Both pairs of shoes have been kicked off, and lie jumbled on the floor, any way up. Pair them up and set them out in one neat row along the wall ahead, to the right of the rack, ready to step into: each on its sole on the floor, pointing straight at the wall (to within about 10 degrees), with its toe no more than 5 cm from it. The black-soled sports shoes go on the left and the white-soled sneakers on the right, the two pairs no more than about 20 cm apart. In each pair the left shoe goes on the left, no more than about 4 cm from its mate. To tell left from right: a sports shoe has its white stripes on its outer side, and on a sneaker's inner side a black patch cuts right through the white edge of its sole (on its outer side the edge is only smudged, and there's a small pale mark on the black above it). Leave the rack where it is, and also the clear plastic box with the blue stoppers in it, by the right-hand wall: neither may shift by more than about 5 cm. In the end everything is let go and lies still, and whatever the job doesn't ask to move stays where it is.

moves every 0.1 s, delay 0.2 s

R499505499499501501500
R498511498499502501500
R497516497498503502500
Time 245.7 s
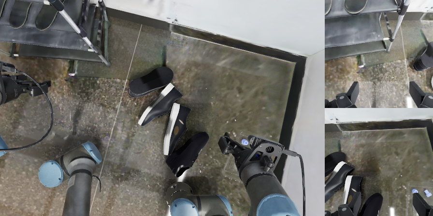C585 R564664240512587547596502472087 L389667290515588545597497474088

R496516497498503502500
R496515497498503502500
R496516497498502502500
R497516497498502501500
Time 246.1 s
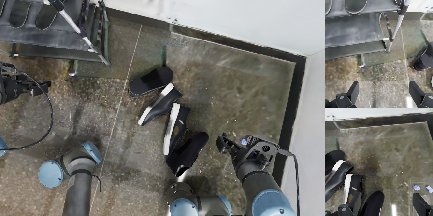C585 R563669239512589544595503468087 L389667290515588545597497474088

R498511498
R497511498498502501500
R497513498498503502500
R496516497497503502500
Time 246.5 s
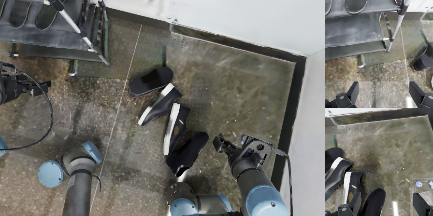C585 R562674238512590542594504466087 L389667290515588545597497474088

R497516497498503502500
R496515497498502502500
R496516497498503502500
R496516497498503502500
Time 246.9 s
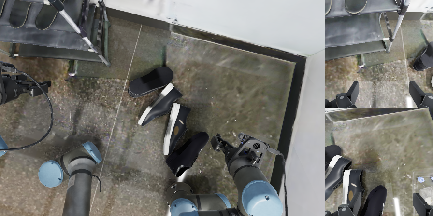C585 R561680237511592539593505462087 L389667290515588545597497474088

R497514498498503501500
R497514498498502501500
R497514498498502501500
R497517497498503502500
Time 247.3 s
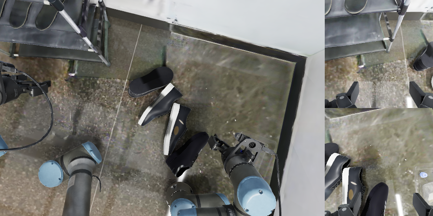C585 R559685236510593536591506459087 L389667290515588545597497474088

R496516497498503502500
R496516497498503502500
R496515497498502501500
R496515497498503502500
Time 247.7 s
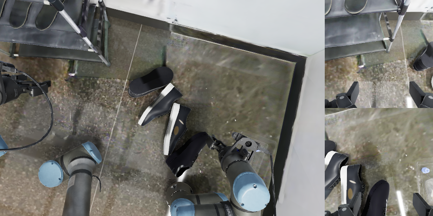C585 R558691235510594533589506456087 L389667290515588545597497474088

R496515498498503501500
R497515498498503502500
R497516498498502501500
R497516497497503502500
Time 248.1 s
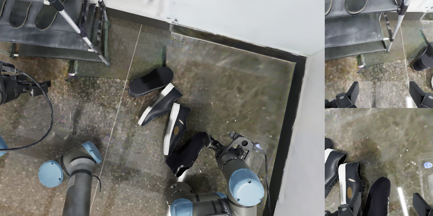C585 R557696234509595530588507452087 L389667290515588545597497474088

R496516497497503501500
R496516497498503501500
R496516497498503501500
R497516497498503502500
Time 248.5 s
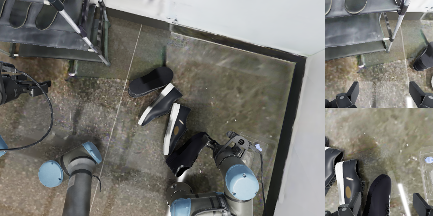C585 R556702233508596527586507449087 L389667290515588545597497474088

R497515498498503502500
R497515497498503501500
R497515497498503501500
R496516497497503501500
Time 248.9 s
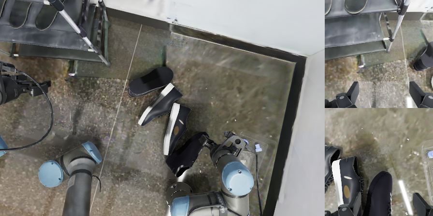C585 R554708232507597524584507446087 L389667290515588545597497474088

R496516498497503501500
R496516497497503501500
R497516497498502501500
R497516497498503501500
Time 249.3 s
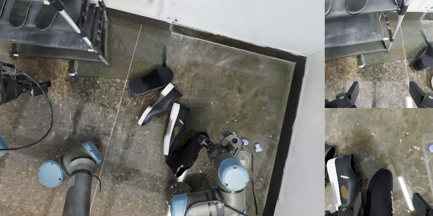C585 R553714231507598520581506442087 L389667290515588545597497474088

R497515498498503501500
R496515497498503501500
R496515497498502501500
R495515497498503501500
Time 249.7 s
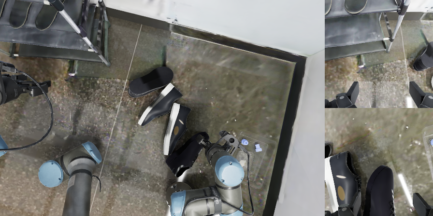C585 R552719230507598517579505439087 L389667290515588545597497474088

R495515497497503502500
R495515496497503502500
R496515496497503501500
R497513497498503500500
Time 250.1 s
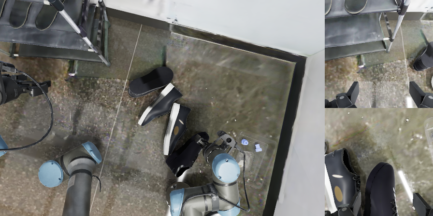C585 R550725228505599514577505436087 L389667290515588545597497474088

R497512498
R498507499499501501500
R498507498
R497506498499502501500
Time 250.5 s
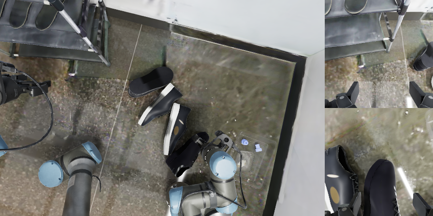C585 R549729227505599512575504434087 L389667290515588545597497474088

R497508497
R497507498499502500500
R497506498498501500500
R497505499
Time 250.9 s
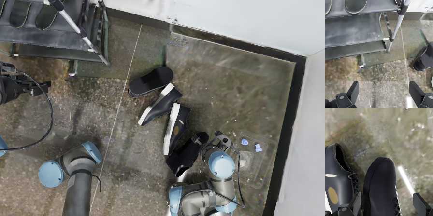C585 R548732226505599510573504432087 L389667290515588545597497474088

R498505498499501501500
R498505499
R498505498499502501500
R498504499
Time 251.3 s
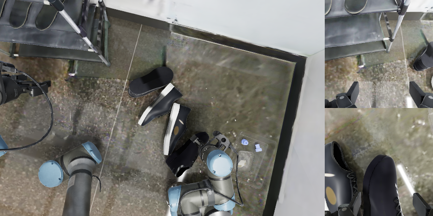C585 R547733226504600509573503431087 L389667290515588545597497474088

R498504499
R499503499
R499503499
R499502499
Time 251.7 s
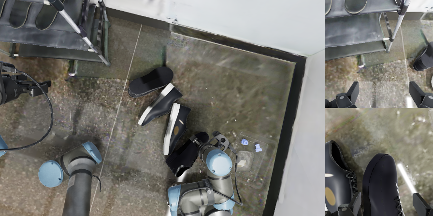C585 R547735225504600508572503430087 L389667290515588545597497474088

R498502499499501500500
R498501499
R498502499
R498501499
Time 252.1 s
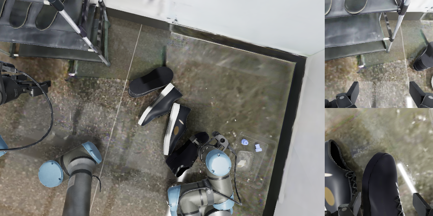C585 R546736225504600507571502430087 L389667290515588545597497474088

R498502499
R498502499500501500500
R498502498
R498502498
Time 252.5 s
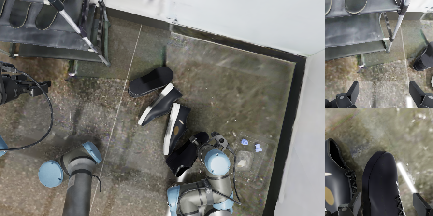C585 R546736225504600507571502429087 L389667290515588545597497474088

R499502498499500500500
hold
hold
hold
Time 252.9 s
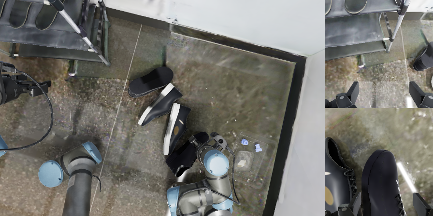C585 R545737224504600506570502429087 L389667290515588545597497474088

hold
R500503501
R500508501
R501514500500501500500
R501516499
R501517500
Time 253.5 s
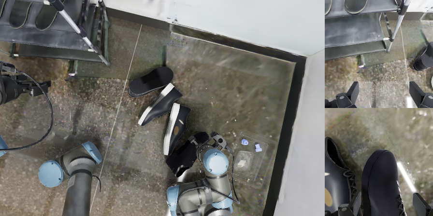C585 R545739224504600506570502429087 L389667290515588545597497474088

R501512500
R501511500
R501511500
R501513500
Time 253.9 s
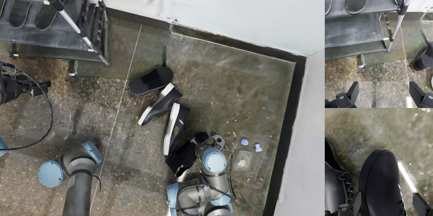C585 R545744224504600506570502428087 L389667290515588545597497474088

R501512500
R500508500
R500508500
R500508500
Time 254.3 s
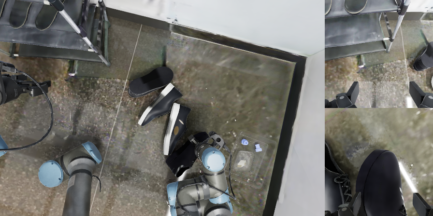C585 R546747225504600506570502428087 L389667290515588545597497474088

R500509500
R501508499
R501508498
R501508498
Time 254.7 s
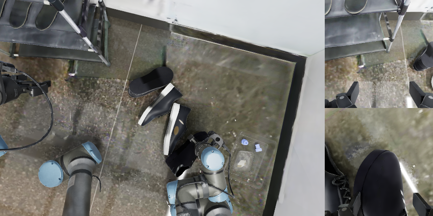C585 R546750225504600507570502428087 L389667290515588545597497474088

R501508497
R501509496
R502509495
R502510494
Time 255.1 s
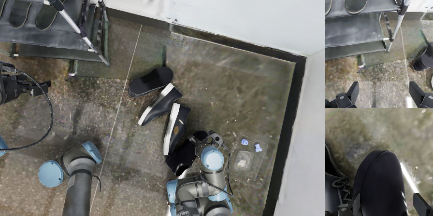C585 R545751226503600508570503428088 L389667290515588545597497474088

R500500500500500500500
R500500500
R500497498
R500498498
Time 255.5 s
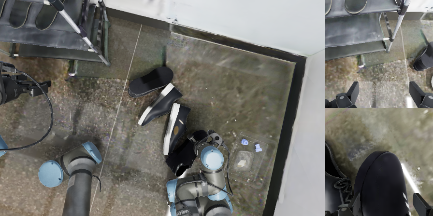C585 R545751227503600509570504428088 L389667290515588545597497474088

hold
hold
hold
hold
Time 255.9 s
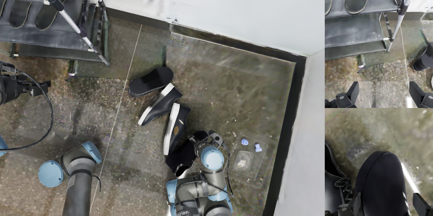C585 R545750227503600508570504428087 L389667290515588545597497474088

R500497500
R500494500
R501490503498500498500
R501488505496500496500
R501490506494500495500
R501494506494500495500
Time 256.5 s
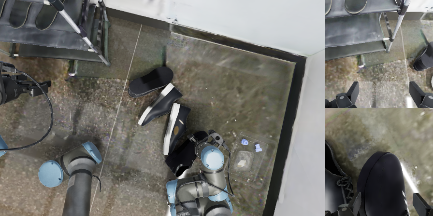C585 R545748227505600507570502428087 L389667290515588545597497474088

R501497505495501496500
R501497505495501496500
R501497504496500496500
R501498504496500497500
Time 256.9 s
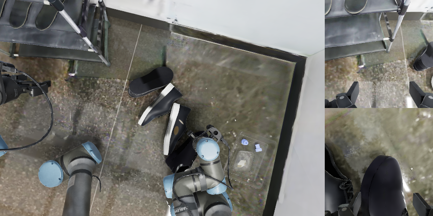C585 R546746229511599500569492428087 L389667290515588545597497474088

R500499503497500497500
R500499503497500497500
R500499503497500497500
R501499503497500498500
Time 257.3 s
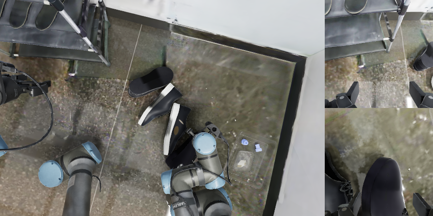C585 R546745230515599495568486428087 L389667290515588545597497474088

R501499503497500498500
R501499503498500498500
R500499503498500498500
R500499503498501498500
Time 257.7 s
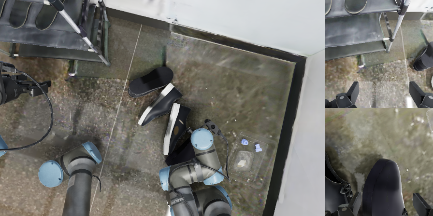C585 R546744232518598491568481429087 L389667290515588545597497474088

R500499502497500498500
R500499502497500498500
R500499502498500498500
R501499503498500498500
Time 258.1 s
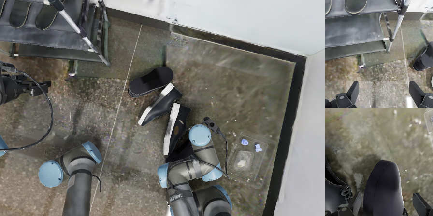C585 R546744232520597488567477429087 L389667290515588545597497474088

R501499503498500498500
R500499503497500498500
hold
hold
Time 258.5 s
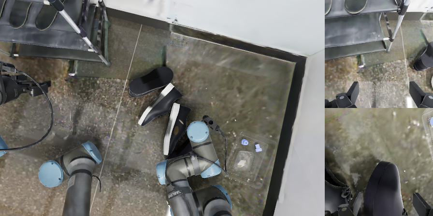C585 R546743233523596486566474430087 L389667290515588545597497474088

hold
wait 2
R501503500
R501506500
R501509500
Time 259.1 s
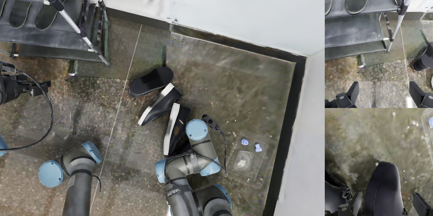C585 R546743234524596484566472430087 L389667290515588545597497474088

R501510499
R502511499
R502509499
R502508499
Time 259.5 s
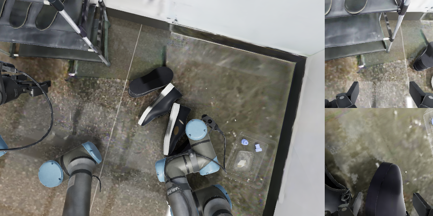C585 R546746234524596485566472430087 L389667290515588545597497474088

R502507499
R503508498
R503507498
R502506498
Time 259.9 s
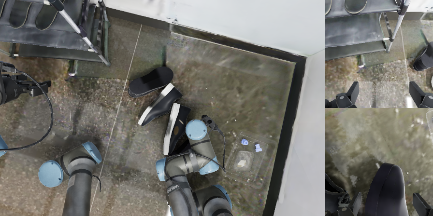C585 R547749234524596485566472430087 L389667290515588545597497474088

R502505499
R501504499
R502504499
R501504499
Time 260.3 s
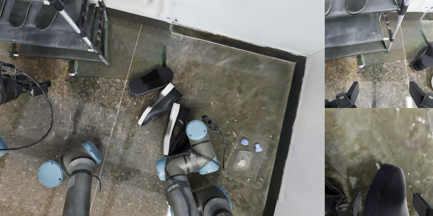C585 R547751233524596485566472430087 L389667290515588545597497474088

R502504499
R501504499
R501504499
R501503499
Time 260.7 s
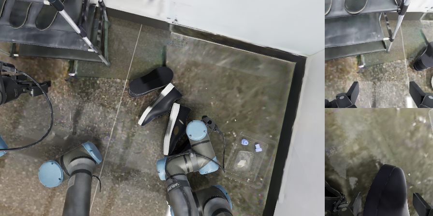C585 R548752233524596485566472430087 L389667290515588545597497474088

R501503499
R501503499
R502503499
R502503499
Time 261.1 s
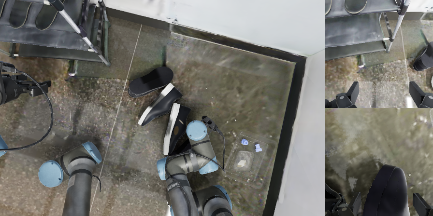C585 R548753233524596485566472430087 L389667290515588545597497474088

R501502499
R501503499
R501503499
R501503499
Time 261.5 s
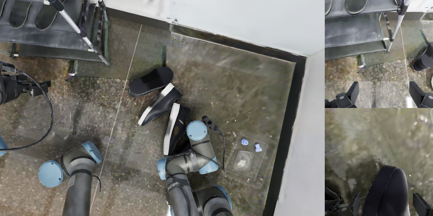C585 R548754233524596485566472430087 L389667290515588545597497474088

R501503499
R501502499
hold
hold
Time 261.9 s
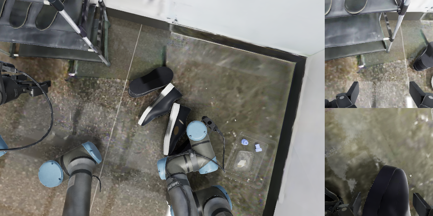C585 R548755233524596485566472430087 L389667290515588545597497474088

hold
R501500499500500500460
R501500499500500500460
R500500500500500500460
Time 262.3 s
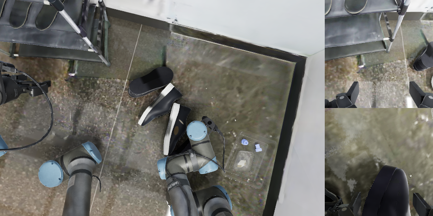C585 R548755233524596484566472430087 L389667290515588545597497474088

R500501499499500500460
R500501499499500500460
R500501499500500500460
R500501498500500500460
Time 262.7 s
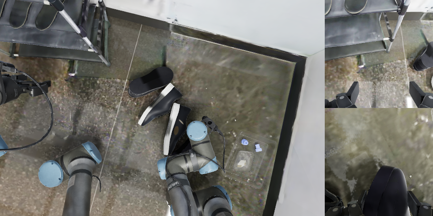C585 R549755233524596485566473430070 L389667290515588545597497474088

hold
hold
hold
hold
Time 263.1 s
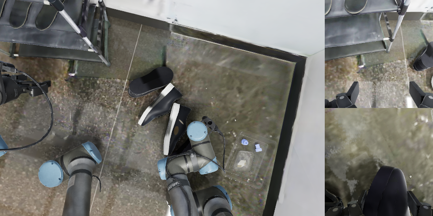C585 R549755233524596485566473430070 L389667290515588545597497474088

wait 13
R500499499
R501497500
R505495503501500501490
R509494507502500502490
R511493510503500503460
R512494511503500503460
R512496511504500503460
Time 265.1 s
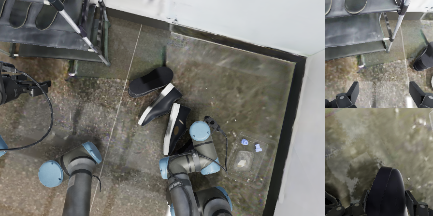C585 R551754234523596486567474430062 L389667290515588545597497474088

R512497511504500503460
R511497510503500503460
R512496511503500503460
R509497508502499502460
